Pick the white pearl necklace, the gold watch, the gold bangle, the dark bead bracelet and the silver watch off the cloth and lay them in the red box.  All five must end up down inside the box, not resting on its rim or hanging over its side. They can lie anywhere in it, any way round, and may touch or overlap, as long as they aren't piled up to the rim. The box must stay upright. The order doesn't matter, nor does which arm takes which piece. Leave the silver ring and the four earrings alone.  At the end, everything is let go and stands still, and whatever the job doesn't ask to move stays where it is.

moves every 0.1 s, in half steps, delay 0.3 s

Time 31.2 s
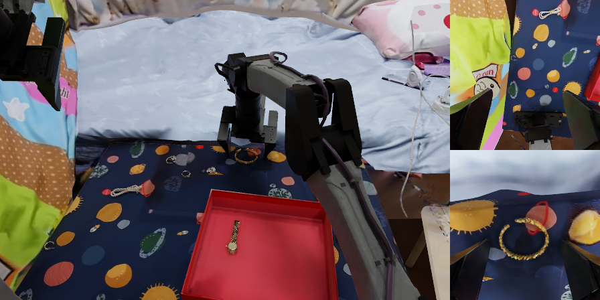C538 R512636422506594534599499484086 L427562357497586550600502502087

R500500500500500500500
R500500500
hold
hold
hold
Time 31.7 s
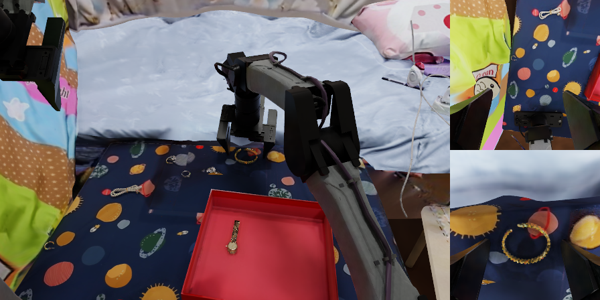C538 R512636423506593535599500484086 L427562357497586550600502502087

hold
R500504500
R502506498
R502510498
R502512496
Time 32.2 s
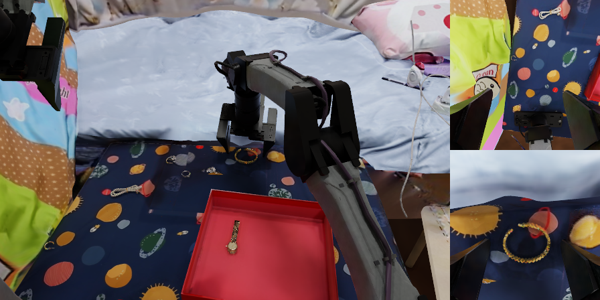C538 R511635424506593536599500484086 L427562357497586550600502502087

R502510496
R502512496498500500460
R502512496498500500460
R502512494498500498460
R502512494498500498460
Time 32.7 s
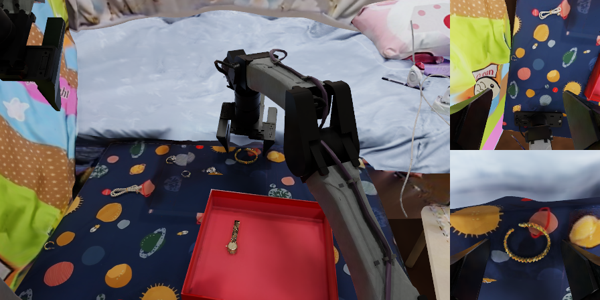C538 R511635424505593536599500484079 L427562357497586550600502502087

R502512494498500498460
R504512494498500498460
R504512494
R504512494
R504512494
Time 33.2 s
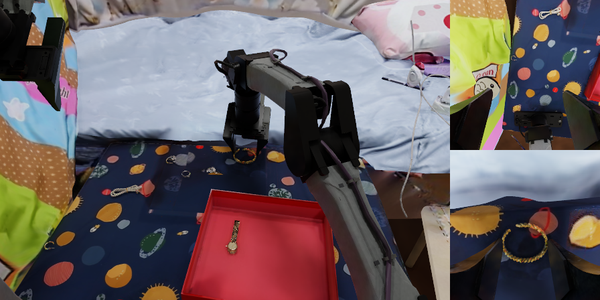C538 R511635424505593536599500484055 L427562357497586550600502502087

R504512494
R504512494
R504512494
R504512494
R504512494
R504512494
R504512494
R504474496504500502490
R504436496510500503490
R503408490512500503490
R501382486516500505490
R504374468516500505490
R508382445512500503490
R507410427508500501490
R501434424510500503490
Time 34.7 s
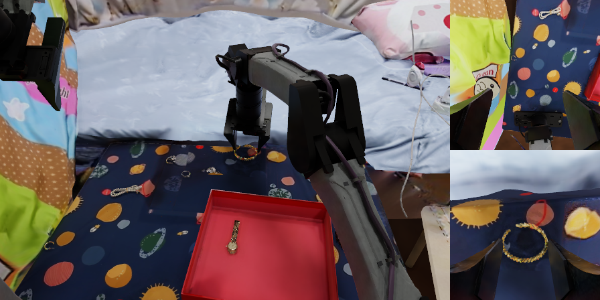C538 R512629422505592538599501484055 L427562357497586550600502502087

R497454424510500503490
R495460430514500503490
R494456438518502505490
R496454438518504505490
R496454438518506505490
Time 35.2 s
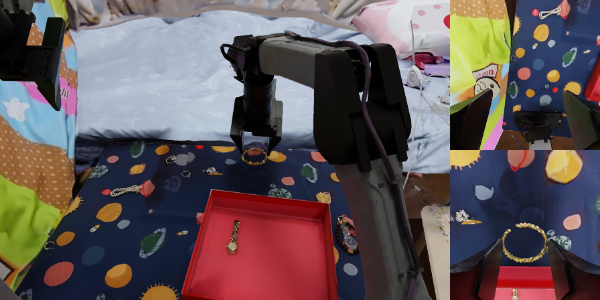C538 R516620403506594533599499487055 L427562357497586550600502502087

R498458438518506505490
R499462434516506505490
R503466432516506503490
R503468432516506503490
R503470432514506503490
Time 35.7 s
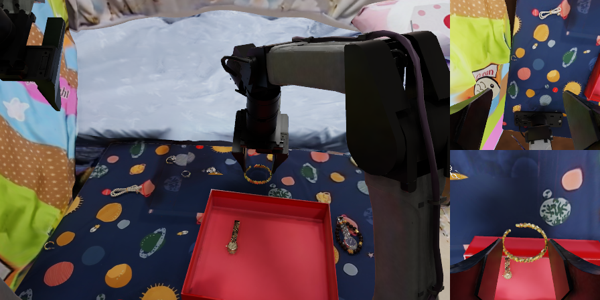C538 R516618386505594533599499488055 L427562357497586550600502502087

R503476432514506503490
R505482429514506503490
R505504433512506501490
R504522444512506501490
R502544468512508503490
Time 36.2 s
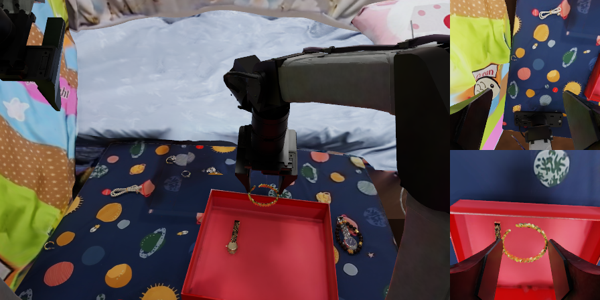C538 R517617368505594533599498489055 L427562357497586550600502502087

R499554488512508503490
R497536508516508505490
R491528521518506505490
R490526523516506505490
R491530519514504503490
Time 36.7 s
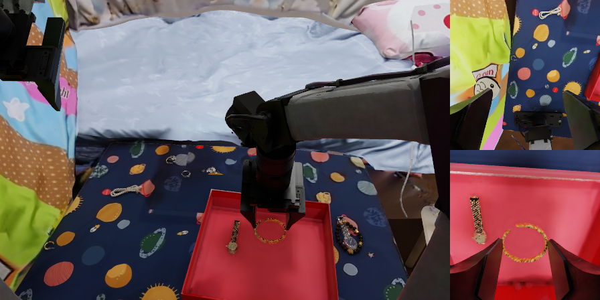C538 R520626355507595530599496489055 L427562357497586550600502502087

R493532515510504501490
R495526512508504501490
R497520512508504501490
R497518510508504501490
R499520508508504499490
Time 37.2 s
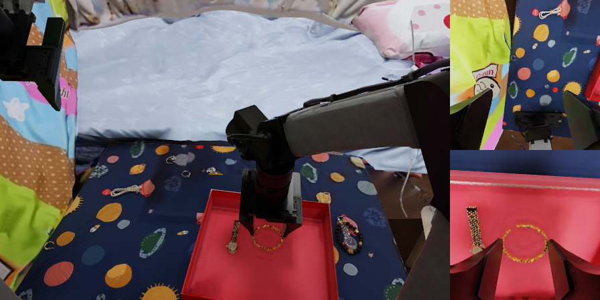C538 R519632356506594533599498489055 L427562357497586550600502502087

R499524508508504499490
R499524508506504500490
R499522508506504500490
R499522508506504500490
R499522508506504500490
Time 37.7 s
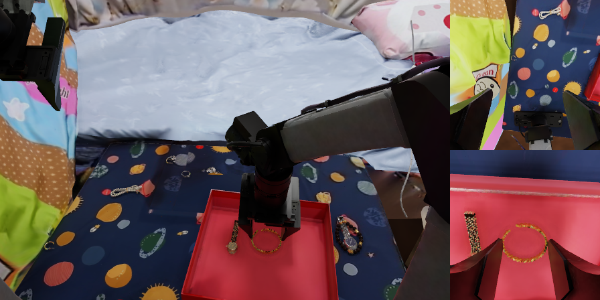C538 R519634357505594534599498489055 L427562357497586550600502502087

R499520508506504500490
R499520508506504500490
R499520508506504500490
R499520508506504500490
R499520508506504500490
R499520508506504500490
R499520508506504500517
R499520508506504500517
R499520508508504499515
R500512506508504499500
R500512506506504500500
R500512506506504500500
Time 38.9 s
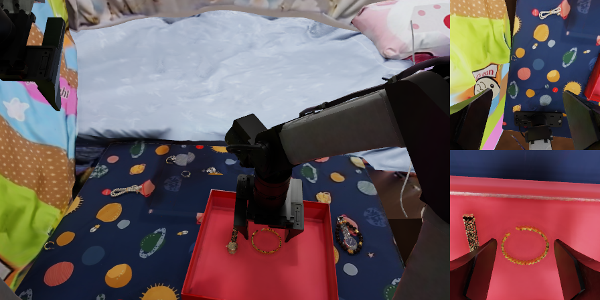C538 R518635357506594534599498489070 L427562357497586550600502502087

R500474506506504500500
R500438506504504500500
R500410506498504500500
R500386506496502502500
R518386499492502503500
R535396484486500503500
R562418476482500501500
R576434473480498501500
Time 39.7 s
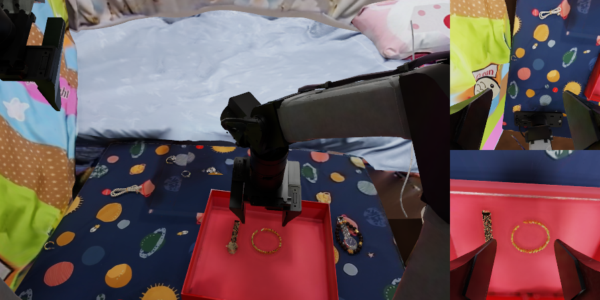C538 R517625360505594533599498489071 L427562357497586550600502502087

R586454472480496503460
R589466476482492505460
R587472478484490505467
R583474482486488507490
R581476484488488507494
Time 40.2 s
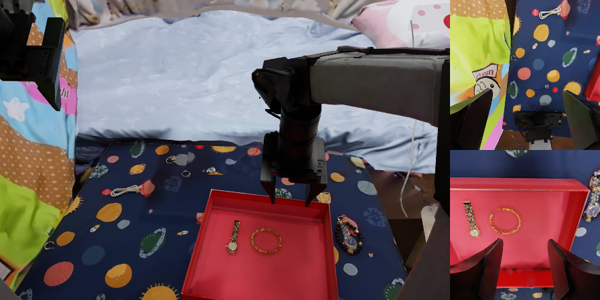C538 R530614360507597523599497485043 L427562357497586550600502502087

R579476487489488509500
R575486489488488507500
R573498489488488507500
R565522490484488507500
R559542490482488507500
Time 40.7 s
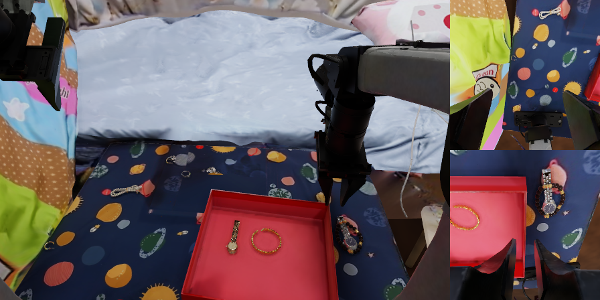C538 R549613359506599513599496485022 L427562357497586550600502502087

R534534492488490507500
R518540495490490507500
R508544495494492506500
R508554497492494507500
R508546495494498506500
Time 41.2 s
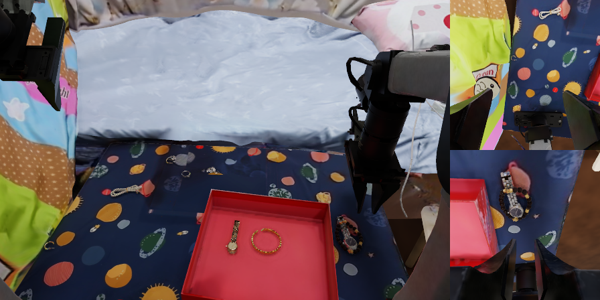C538 R563618358504600504599496487022 L427562357497586550600502502087

R502538500
R498532500500498504500
R496530500
R496530500
R496528498498500504500
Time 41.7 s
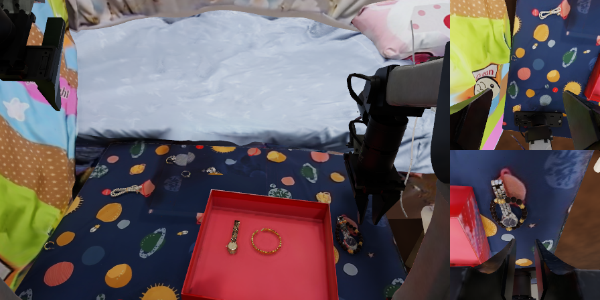C538 R565625357503600499600497491022 L427562357497586550600502502087

R496528496
R496528496
R496524494
R496518496
R496512496
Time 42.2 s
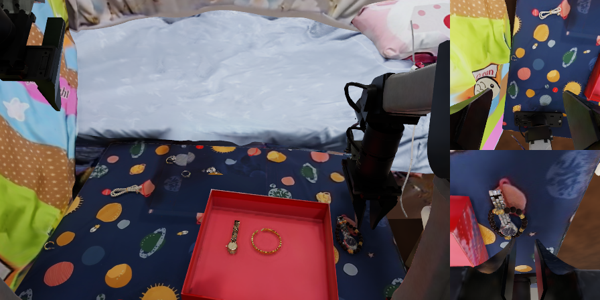C538 R565629358503600499600497492022 L427562357497586550600502502087

R496510494
R495510492
R495510492496500504500
R495510492496500504500
R496508494
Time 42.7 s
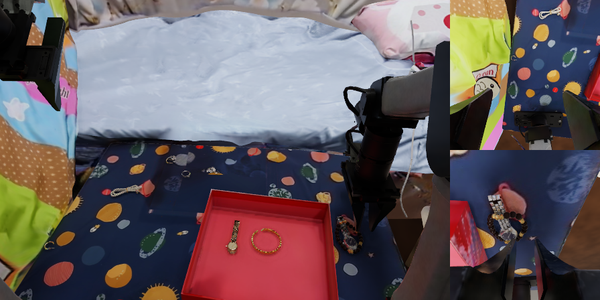C538 R565630358503600499600497492022 L427562357497586550600502502087

R496506494
R496504494
R498504494
R498504494
R496504494
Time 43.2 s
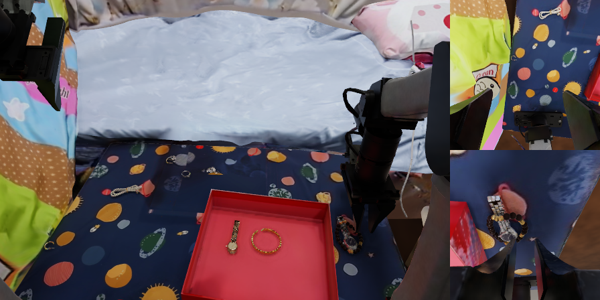C538 R565631358502600498600497492022 L427562357497586550600502502087

R496504494
R496504494
R496504494
R496504494
R498504496
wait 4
R500504504500484502500
R503508510500468502500
R503506510500470500500
R501506514502464500500
